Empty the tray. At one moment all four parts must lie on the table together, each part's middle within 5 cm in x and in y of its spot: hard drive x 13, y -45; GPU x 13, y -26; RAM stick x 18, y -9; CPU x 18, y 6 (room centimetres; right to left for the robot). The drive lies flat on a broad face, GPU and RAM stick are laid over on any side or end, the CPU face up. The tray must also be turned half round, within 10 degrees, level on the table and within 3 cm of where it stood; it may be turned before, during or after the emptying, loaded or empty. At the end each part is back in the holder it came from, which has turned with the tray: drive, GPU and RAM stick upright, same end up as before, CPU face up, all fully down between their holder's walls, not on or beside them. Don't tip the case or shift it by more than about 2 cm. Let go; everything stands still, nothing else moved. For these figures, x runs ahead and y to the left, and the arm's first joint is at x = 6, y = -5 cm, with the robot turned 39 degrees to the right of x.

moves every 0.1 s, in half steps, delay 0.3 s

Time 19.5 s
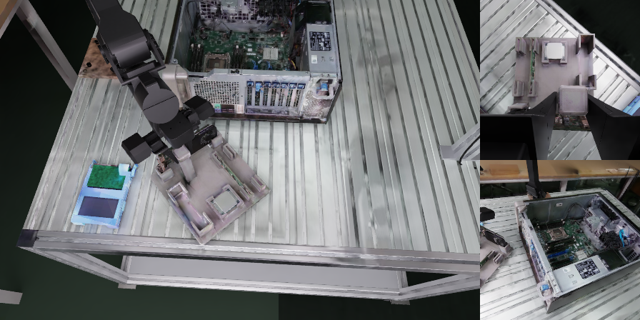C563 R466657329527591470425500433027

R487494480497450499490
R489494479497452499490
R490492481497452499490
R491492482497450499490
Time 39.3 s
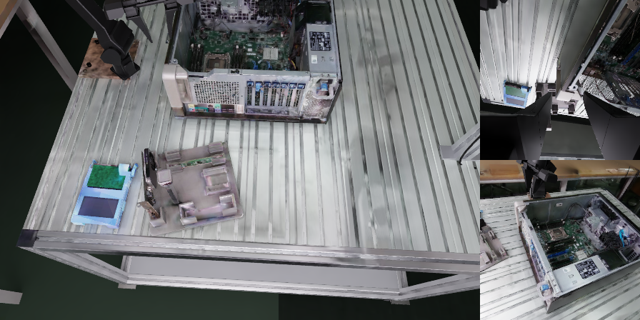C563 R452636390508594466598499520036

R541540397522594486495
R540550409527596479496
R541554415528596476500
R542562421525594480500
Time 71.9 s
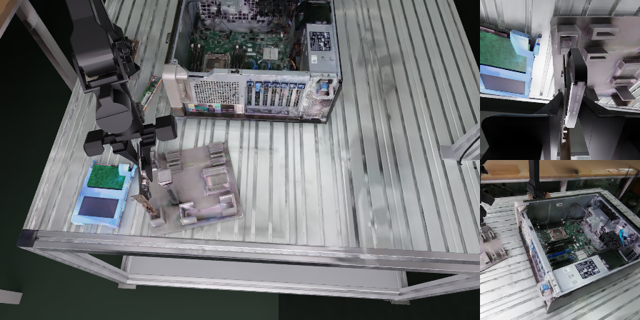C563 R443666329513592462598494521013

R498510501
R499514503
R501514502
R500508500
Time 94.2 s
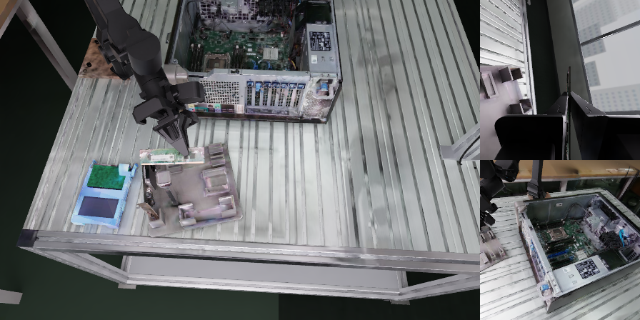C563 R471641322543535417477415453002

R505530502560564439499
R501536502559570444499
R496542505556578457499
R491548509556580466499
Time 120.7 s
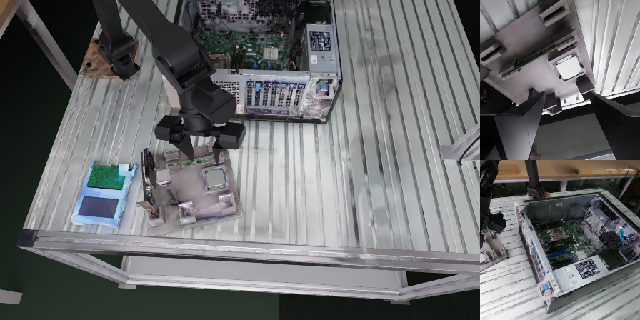C563 R476665331506593463593481469057

R472458490505596459500
R471460488505596459500
R472462485505596459500
R471468488505596459500
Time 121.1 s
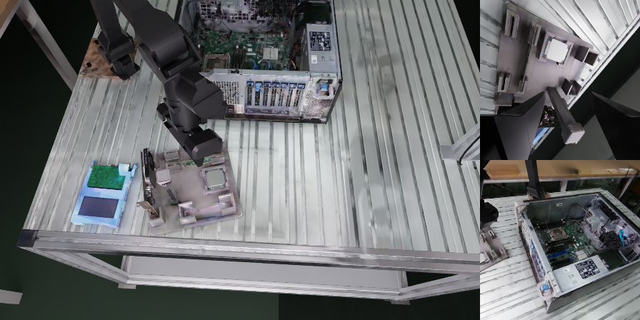C563 R470656328505592462545464419057

R473470487507596458500
R471476488509594457500
R470478486510594459500
R471482488512594458500
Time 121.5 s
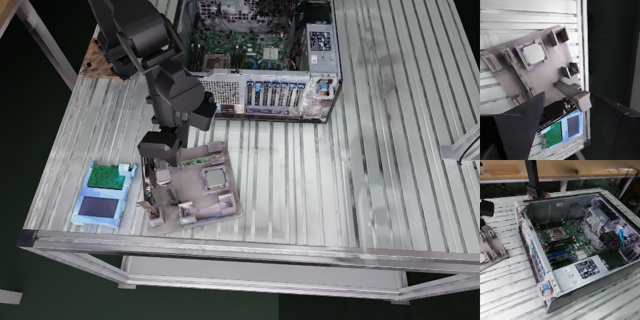C563 R464649326504592461474463411057

R471484488512594458500
R480504483509574466500
R488520477508558473500
R496536480506528486500
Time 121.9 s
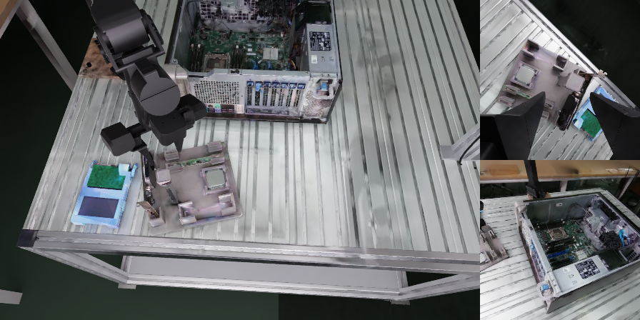C563 R458645323506593463416485447057

R501538486502510495500
R503522494
R502510499
hold
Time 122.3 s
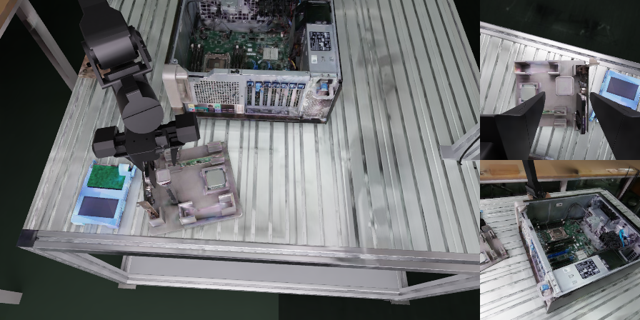C563 R456649320508593465402500479057

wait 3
R501504497
R502512495
R502516495
R500514496
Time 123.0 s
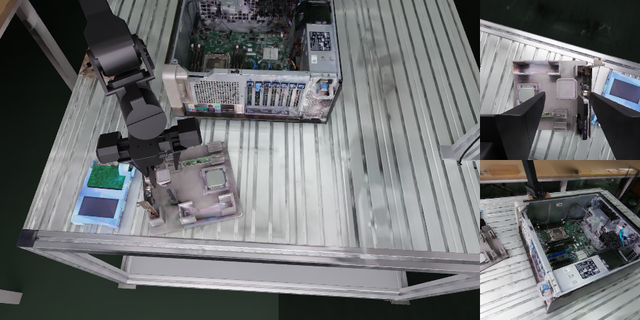C563 R456651319508593465402500478057

R501512497
R501512497
R502512499
R502510499
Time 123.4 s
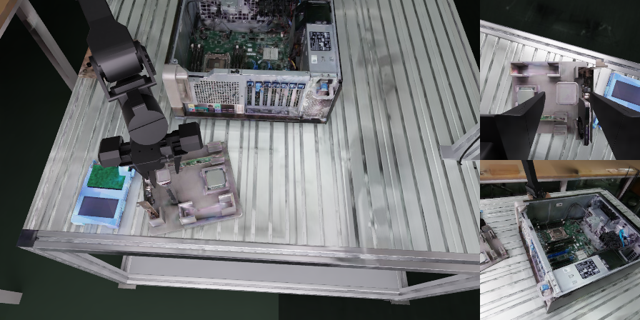C563 R457654318508593465402500478057

R502510499
R501510497
R502508499
R502508499
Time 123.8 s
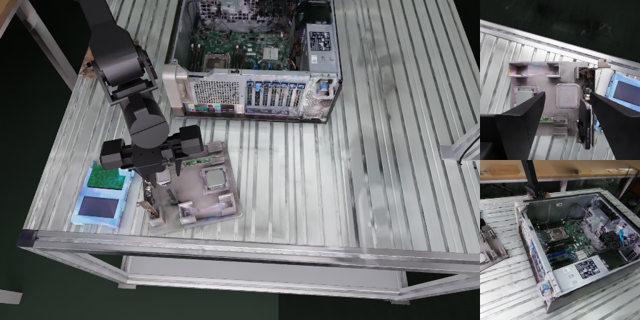C563 R457656318508593465402500478057

R501508497
R499512498
R500510500
R502510499
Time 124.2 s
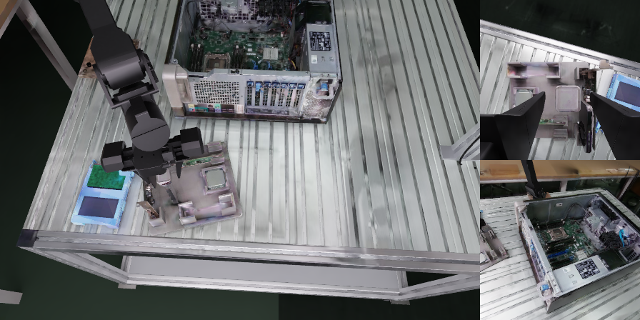C563 R457657317508593465402500478057

R502510499
R502510499
R500506500
hold
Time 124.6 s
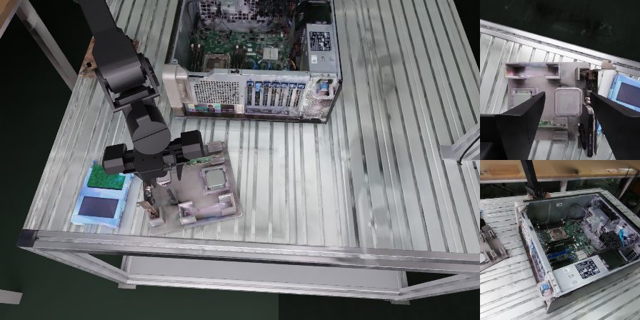C563 R457659317508593465402500479057

R498502501501498502460
R500502500501498502460
R500502500501500502460
R500500500500500500475
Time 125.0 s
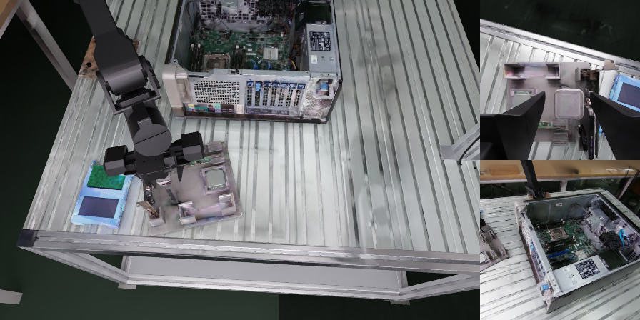C563 R457659316508593465402500479050

R500500500500500500476
R498500501501500502476
hold
hold
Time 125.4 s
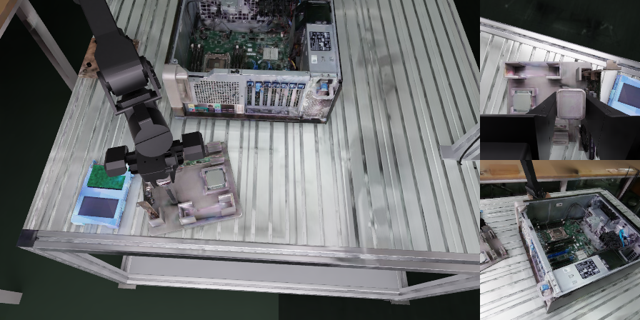C563 R457660316508594466403500478025

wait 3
R505488497500498500490
R513472495497496499490
R537474492497486499490
R562478490497476499490
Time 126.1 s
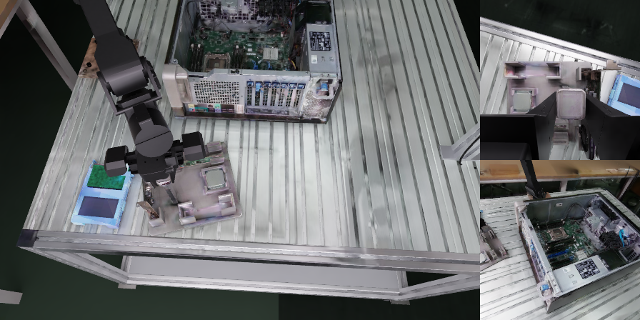C563 R457659316508594466403500478025

R567488490499462498490
R562492494499452498490
R554494499497448499490
R545494503498450501490
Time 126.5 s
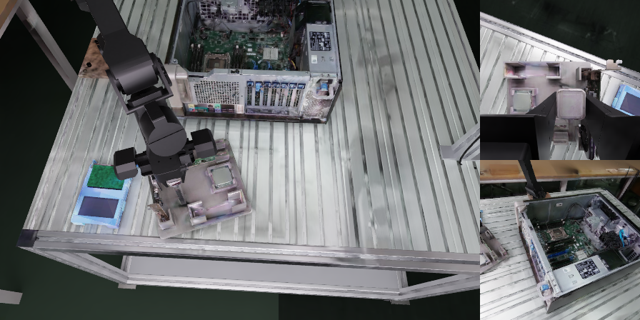C563 R465656315511594467406499466025

R537494505499450498490
R532494510499450498490
R528494515497448499490
R526496516498448501490
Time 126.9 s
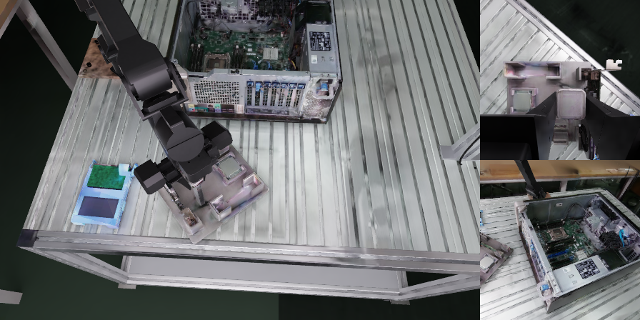C563 R475656315521594473423499436025

R524496519500448500490
R520496521499450498490
R516496526499450498490
R513496525497450499490
